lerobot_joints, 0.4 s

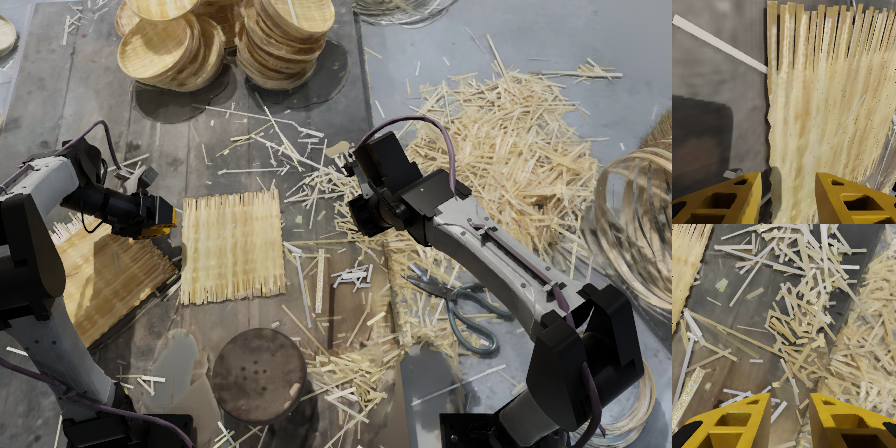R joints 33 97 78 -43 2 6, 352 -84 232, 40 24 -88, 46 -89 -3, 18. L joints 14 123 84 -59 38 9, 375 298 119, 4 -62 -78, 12 -77 62, 26. Camera -29 -39 984, 43 1 -90, 1 -100 -1
{"right_j1.pos": 33.0, "right_j2.pos": 97.2, "right_j3.pos": 78.5, "right_j4.pos": -43.4, "right_j5.pos": 1.6, "right_j6.pos": 5.7, "right_grip.pos": 19, "left_j1.pos": 13.8, "left_j2.pos": 122.5, "left_j3.pos": 83.6, "left_j4.pos": -59.5, "left_j5.pos": 38.4, "left_j6.pos": 9.1, "left_grip.pos": 27}

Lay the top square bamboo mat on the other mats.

{"right_j1.pos": 41.2, "right_j2.pos": 118.5, "right_j3.pos": 94.5, "right_j4.pos": -35.9, "right_j5.pos": 1.9, "right_j6.pos": 3.9, "right_grip.pos": 0, "left_j1.pos": 13.7, "left_j2.pos": 126.3, "left_j3.pos": 82.9, "left_j4.pos": -52.8, "left_j5.pos": 41.6, "left_j6.pos": 9.2, "left_grip.pos": 27}
